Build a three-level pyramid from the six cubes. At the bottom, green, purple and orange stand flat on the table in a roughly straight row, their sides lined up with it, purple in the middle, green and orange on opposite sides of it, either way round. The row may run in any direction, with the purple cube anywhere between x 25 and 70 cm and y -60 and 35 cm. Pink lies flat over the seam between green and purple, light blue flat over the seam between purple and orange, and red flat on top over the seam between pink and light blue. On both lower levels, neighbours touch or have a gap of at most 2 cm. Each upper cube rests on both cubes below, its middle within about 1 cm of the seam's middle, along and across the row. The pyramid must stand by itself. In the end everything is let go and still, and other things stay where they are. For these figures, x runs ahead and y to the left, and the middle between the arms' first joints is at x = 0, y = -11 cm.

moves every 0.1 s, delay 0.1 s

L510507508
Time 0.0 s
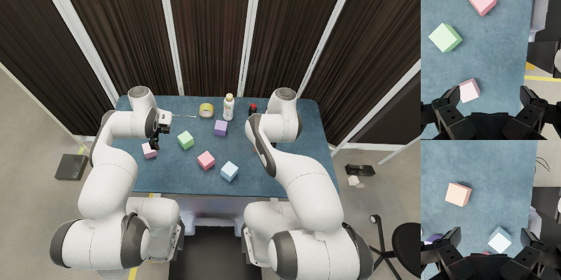C559 R562727377502600503499503400085e560646256 L437730382500600500497500400085e435645264

L521514517499501500500
L525517520
L532523525498502500500
L535526528
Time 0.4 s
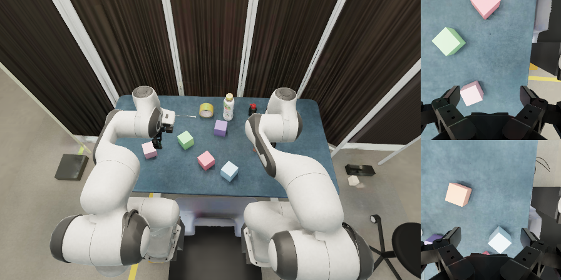C559 R562727377502600503499503400085e560646256 L441732385499600502495502400085e435644267

L537527532498501500500
L531523527
L532523528497501499500
L533523529
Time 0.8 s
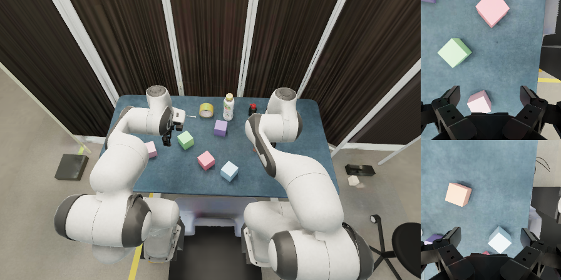C559 R562727377502600503499503400085e560646256 L450738392499600502492502400085e436640277

L536525532498501499500
L531522527
L532524527
L534525529498500499500
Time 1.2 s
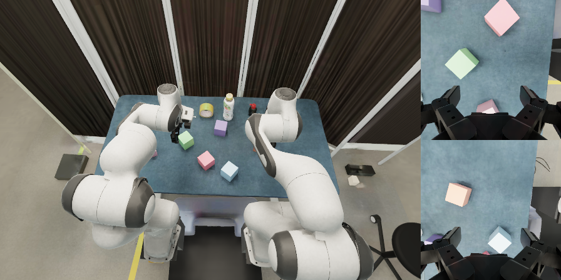C559 R562727377502600503499503400085e560646256 L458743399499600501490501401085e437638288

L537526531
L532523527498500499500
L533524528498501499500
L533525529
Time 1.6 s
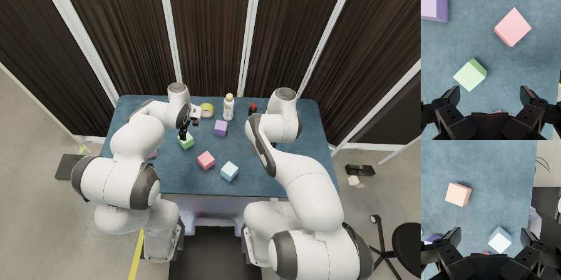C559 R562727377502600503499503400085e560646256 L467749406500600501488501401085e439638299

L536527532498501500500
L531524527
L532526529
L532527530499501501500
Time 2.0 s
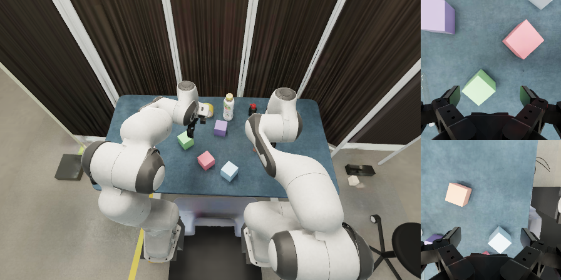C559 R562727377502600503499503400085e560646256 L476754413501600500486501401085e442639311

L534528533
L529525528
L531526529499501501500
L532527531499502501500
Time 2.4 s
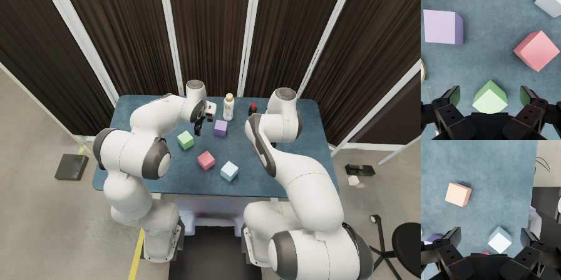C559 R562727377502600503499503400085e560646256 L484760419501600500485500401085e444641322

L535529533
L530526529
L531528530500501501500
L532529531
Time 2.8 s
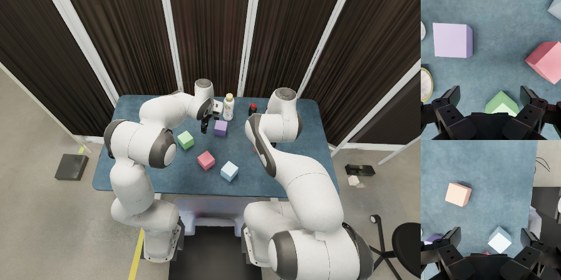C559 R562727377502600503499503400085e560646256 L492765426501600500482500402085e447646332

L535530533500502501500
L531526528
L531529529
L528530528499501501500
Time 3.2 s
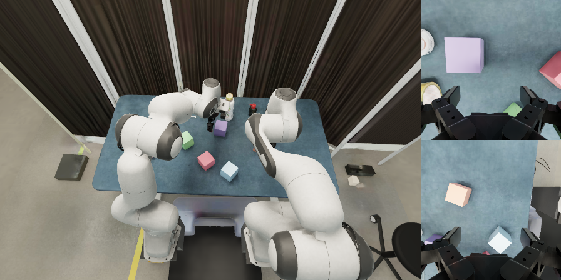C559 R562727377502600503499503400085e560646256 L501771433500600500480500402085e451651341

L526530527
L524528524
L520525521500500501500
L515522517
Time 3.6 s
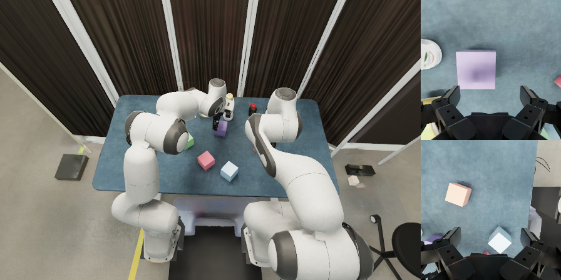C559 R562727377502600503499503400085e560646256 L508778439501600500478500402085e454657349

L511520513
L507518511
L506517510
L505516510500500502500
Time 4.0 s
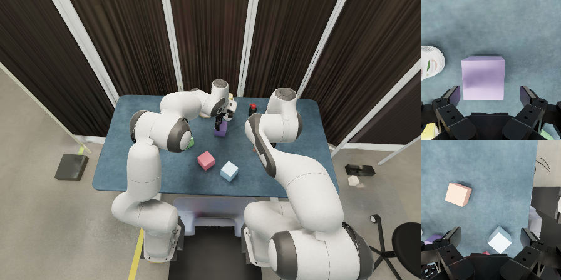C559 R562727377502600503499503400085e560646256 L511782441501600499478500402085e456661353

L506516510
L506516509
L504514508
L503511506
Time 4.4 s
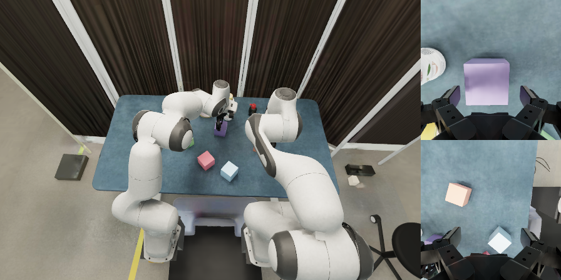C559 R562727377502600503499503400085e560646256 L512784443501600499477500403085e457663354

L502509506
L501507505
L501507505
L500507504
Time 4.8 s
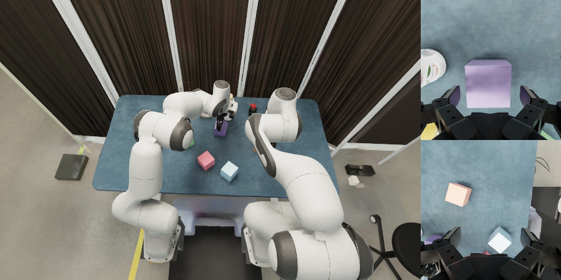C559 R562727377502600503499503400085e560646256 L513785443501600499477499403085e458664355

L500507504
L500507504
L500507504
L501507504
L501507504
L501507503
L501506503
L500505503
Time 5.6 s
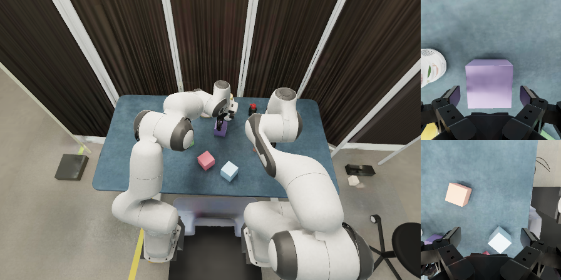C559 R562727377502600503499503400085e560646256 L513785443501600499477500403085e458665355

L500504503
L500504503
L500504502
L501504502
L501503501
L501502501
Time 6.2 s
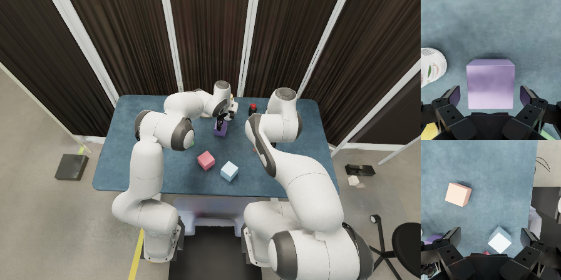C559 R562727377502600503499503400085e560646256 L513786444500600500478500403085e458665356

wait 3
R500500500498500500500 L499503499
R500500500496500500500 L500504498
R500500500496500500500 L500509499
R500500499496500500500 L501513500
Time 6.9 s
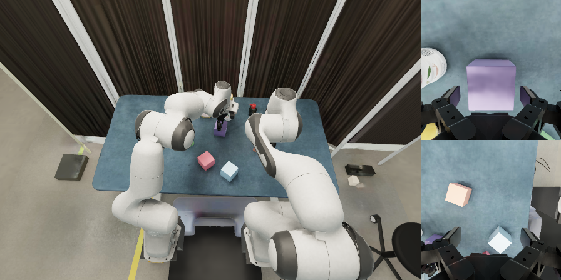C559 R562727377502600503499503400085e560646256 L513787444500600500478500402085e459666356

R500500499497500500500 L501520502
R500500498 L502526504
R500500497 L503524504
R500500497 L503520504
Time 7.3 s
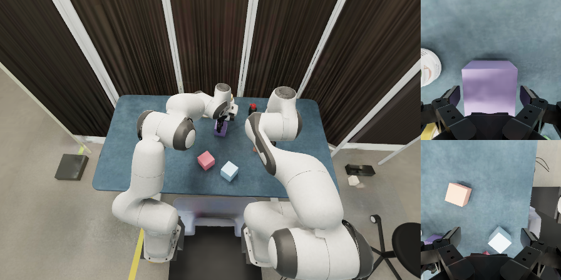C559 R562727378502600502499502400085e560646257 L513792444499600499478499403085e459668358

R500500497 L503512504501500499460
R500500497 L503505504501500499460
R500500497 L502500504501500499460
R500500498 L502499504502500499460
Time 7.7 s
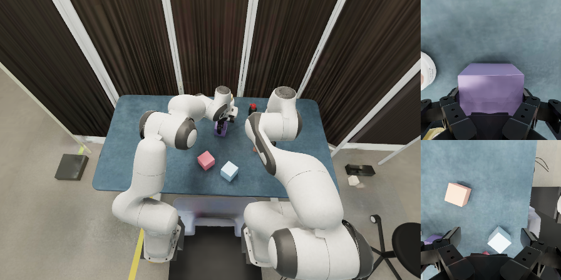C559 R562727378502600501499501400085e560646258 L513796444499600498478498403070e460671360

L501499503501500499460
L501500502501500499460
L501500501501500499460
hold
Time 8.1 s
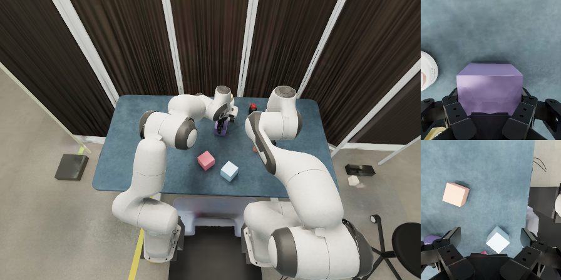C559 R562727377502600500499500400085e560645258 L513796444499600499478499403067e460671360

hold
hold
hold
R502511508500502500500 L497490500
R505523516500504500500 L493480498
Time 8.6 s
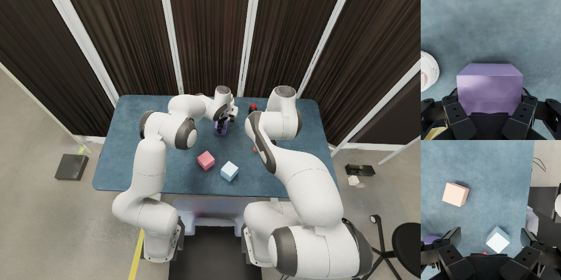C559 R562727377502600500499500400085e560645259 L514796445500600499478499402067e460671360

R507535524500506500500 L483478496500494500490
R509543530501508500500 L475477493500488500490
R508543528501508500500 L471480488499486500490
R508544528501508500500 L467484483498483499490
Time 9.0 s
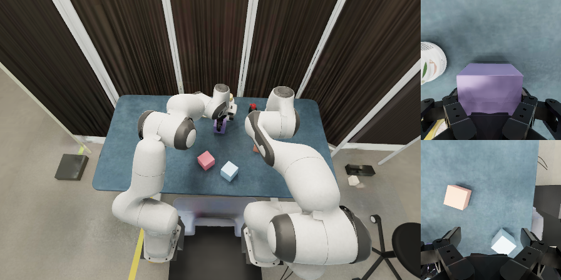C559 R563734383501600499495499400085e560642267 L511793447499600501483501401067e459669359

R508543528501508500500 L467487480498482499490
R508539526501507500500 L469489480498483499490
R508540527501508500500 L469490480499482499490
R508540529502508500500 L469490480499481498490
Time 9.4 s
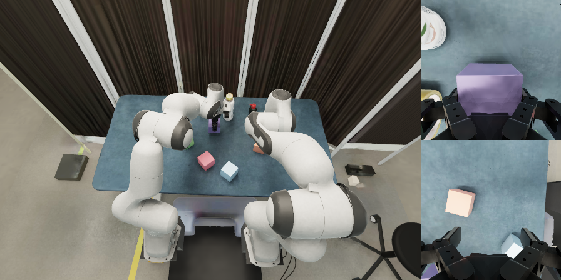C559 R565746389501600498488498401085e560639279 L502791445498600500500500400067e457665356

R508536529502508500500 L472490481499482498490
R508537530502508500500 L470491480499482498490
R508539532502508500500 L469491480500481498490
R508536530502508500500 L471492481500482498490
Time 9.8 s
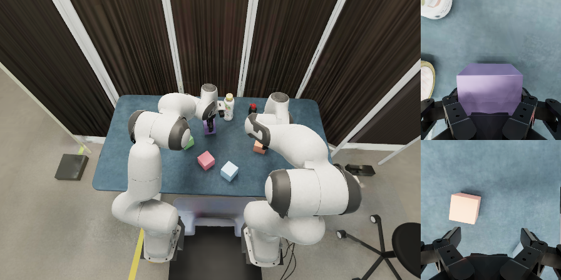C559 R567757396501600498482498402085e560638292 L494790443499600500518500402067e455662354

R508539530501508500500 L470493480500481498490
R508541531501508500500 L470495480499481498490
R507538529502507500500 L472495480499482498490
R507537527502507500500 L474497481499483498490
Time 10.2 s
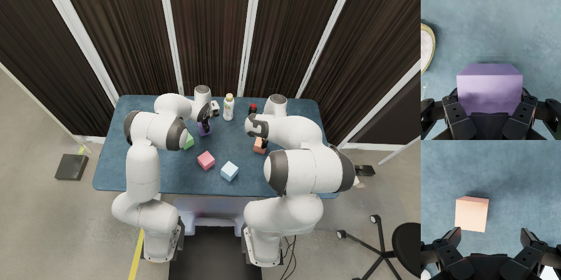C559 R569768403500600498476498403085e562639306 L486790441499600500535501406067e453659352

R507534524502507500500 L478499481500484498490
R506530522502506500500 L481500482500486499490
R506526519502506500500 L484500483500488499490
R505521517502505500500 L487498484499490498490
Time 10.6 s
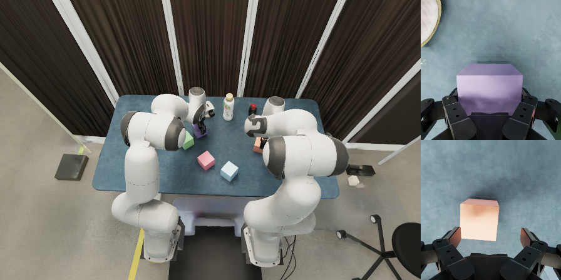C559 R570777408500600498471498404085e563641318 L480792439498600500548501412067e451658350

R504517514502504500500 L490498485499492498490
R504514512503504500500 L492498486500493498490
R504512510503504500500 L493498487500493498490
R504511508503504500500 L494498487500494498490
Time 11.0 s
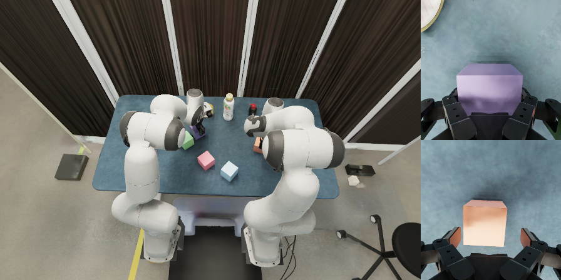C559 R571782410500600497469497405085e564643324 L477793438498600500554501416067e451658350

R503511508503504500500 L494498487499494498490
R503511508503503500500 L495499488499494498490
R503508507503503500500 L496498489500495498490
R503506506502503500500 L497497490500497499490
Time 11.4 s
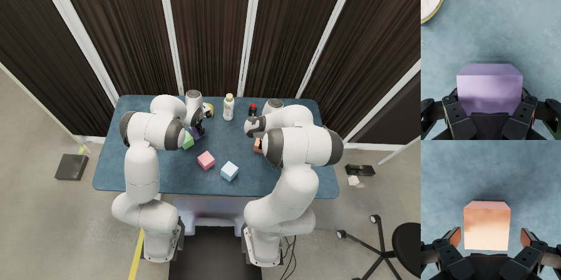C559 R571785411500600497467497406085e564644326 L476794437499600500558501419067e451658350

R502503505502502500500 L497496490
R502501505503502500500 L498496490
R502501505503502500500 L498496490
R502500504503502500500 L498496490
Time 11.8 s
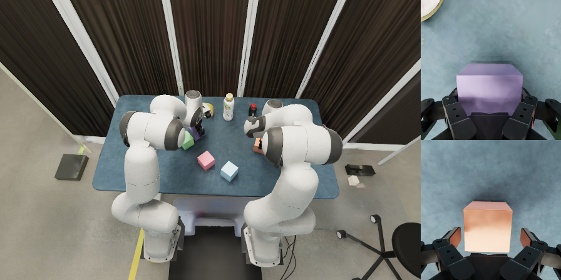C559 R571786412500600497467497406085e564645327 L476795437499600500559501419067e451658350

R502501504503502500500 L498496490
R502501504503502500500 L498496490
R502501504503502500500 L498495491
R502501504503502500500 L499495493
R502501504503502500500 L499496496
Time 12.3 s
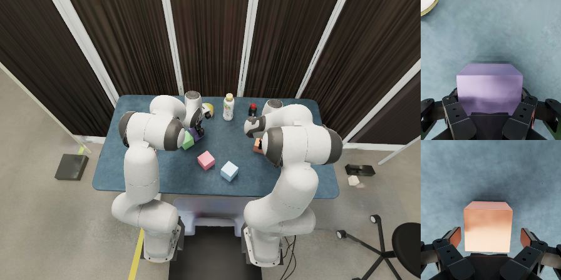C559 R571786412500600498467498406085e564645327 L476794435499600500560500420067e450657349

R502501503 L500497498
hold
hold
hold
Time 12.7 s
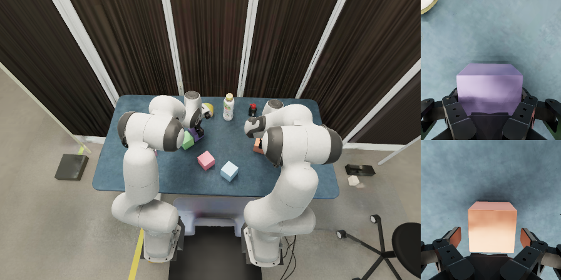C559 R572786413500600500465499406085e564645328 L475794435499600500560500420067e450656349

hold
R499500498
R499500498
R499500498
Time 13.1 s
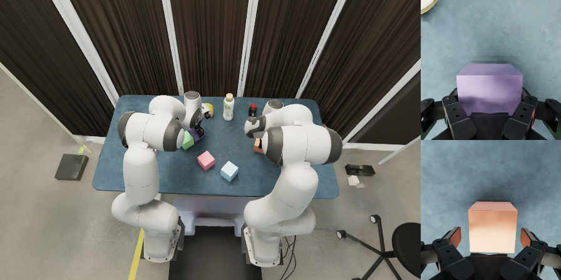C559 R572786413500600500465500406085e564645328 L475793435500600500560500420067e450656348

R499499498
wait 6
R499500499 L499501499
R499502499 L498502499
R499507500 L499504499
R499512501 L499506500
R499520503 L500507500
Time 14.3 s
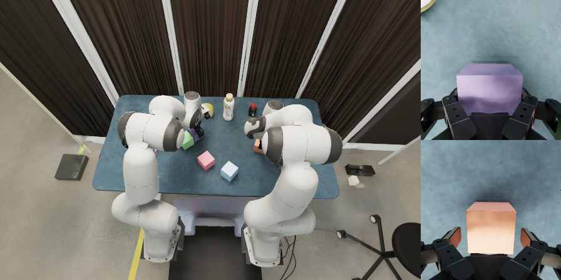C559 R572787413500600500465500406085e564645328 L475794434499600500560500420067e450656348

R499528504 L500508501
R499528505 L500508502
R499525505 L501508503
R499516505499500500460 L501507503500500499518
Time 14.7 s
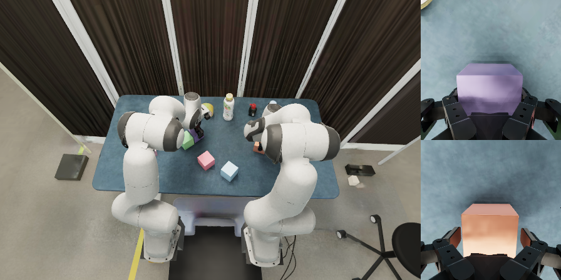C559 R572793412500600500465500406085e565647332 L475794434500600500560500420067e450656348

R500509507499500500460 L501507503500500499518
R500504508499500499460 L501507503500500500518
R500502508500500499460 L501507503500500500512
R500503507499500499460 L501507503
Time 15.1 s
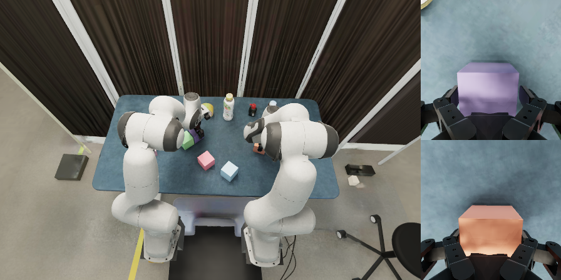C559 R572795412500600500465500406068e565648334 L475794434500600500560500420084e450656348

R500503506499500500460 L500507503
R500503506499499500460 L500507503
R500503506 L500507503
R500503506 L501507503
R500503506 L501507503
R500503506 L501506503
R499503505 L501506503
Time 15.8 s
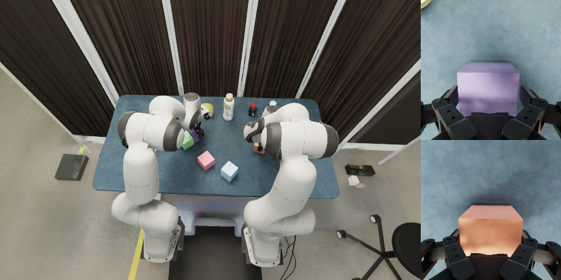C559 R572795413500600500464500407068e565648334 L475795434500600500560500420085e450656348

R489491503 L501483503
R480478503 L501461504
R466476502499495499490 L495450501499501500500
R455476499499491499490 L489445496499503500500
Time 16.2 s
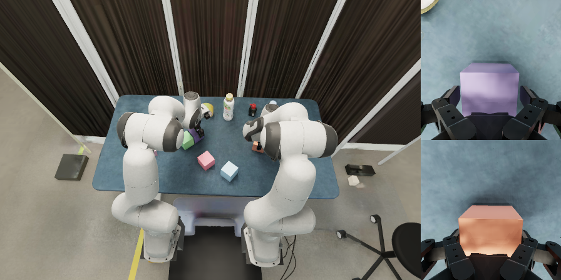C559 R569794415499600500465500406068e564649334 L475791434500600501560501420085e450655347

R449479497499487499490 L483448492498504500500
R461484494499489499490 L483462490498503500500
R464487494499488499490 L475475484497503501500
R465488495499487498490 L467484480497504501500
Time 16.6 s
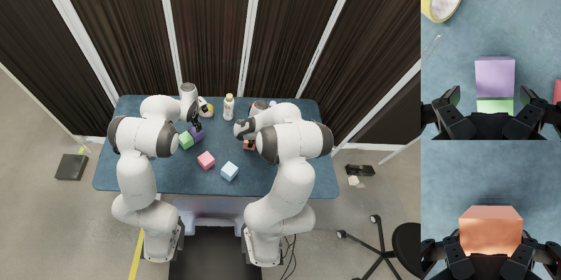C559 R555790416498600500476500403068e560647332 L472777435501600502558501419085e447649339

R461489496499485498490 L461488477497504501500
R468489497499487498490 L466491480497503500500
R467489500499486498490 L465493480498504500500
R466490504499484498490 L464495479498504500500
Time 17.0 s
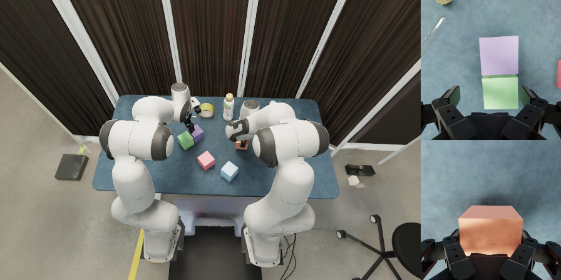C559 R543789416498600500487500401068e557647332 L462774431500600501555501417085e443646334

R462490507499483498490 L460497478498505500500
R469493507499486498490 L467498481499503500500
R469495511499485498490 L466499482500504500500
R468497515499484498490 L466500482500504500500
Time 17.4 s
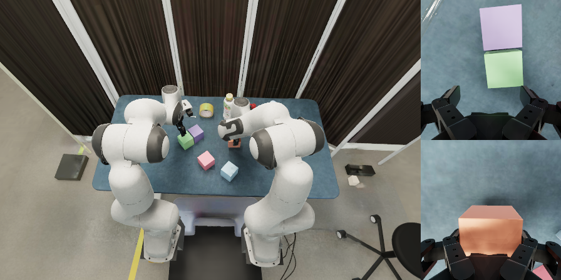C559 R531786418499600501500501400068e555647332 L452774426500600499552500415085e441644330

R465497520499483498490 L462502481500505500500
R472498518499486498490 L469501484500503500500
R472498522499485498490 L467501484501503500500
R472499525498484498490 L466501484501504500500
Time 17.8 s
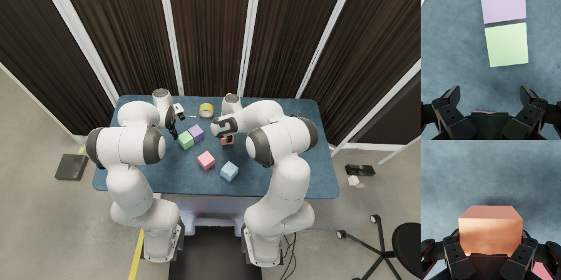C559 R520785423498600501513501401068e552650335 L441776421500600499549499413085e438643327

R469498530499483498490 L462502483501505500500
R475499526499486498490 L468501485500504500500
R474500528499485498490 L467502485500504500500
R474501530499484498490 L466503485500504500500
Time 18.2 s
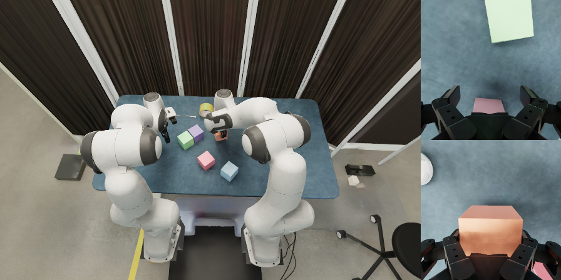C559 R511784430498600501527501404068e550654341 L431777417500600499546500411085e436642325

R471500535499483498490 L462504483501505500500
R477501530499486498490 L469503486501504500500
R475506528499486498490 L468505485501504499500
R476511526499486497490 L471506486500503499500
